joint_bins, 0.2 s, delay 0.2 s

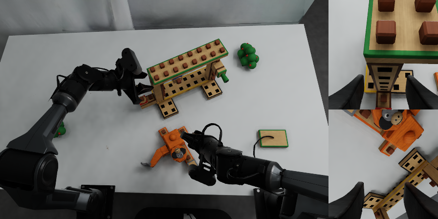R joints 69 79 -43 -36 40 -64, 181 -55 147, 47 22 -85, 31 86 39, 45. L joints -8 94 -64 -51 48 87, 365 118 193, 30 -64 -71, -91 -42 0, 46. Camera -2 -2 869, 37 8 -93, 2 -100 -8

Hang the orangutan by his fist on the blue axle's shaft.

136 132 136 118 122 120 117 128 128 128 128 128 128 116
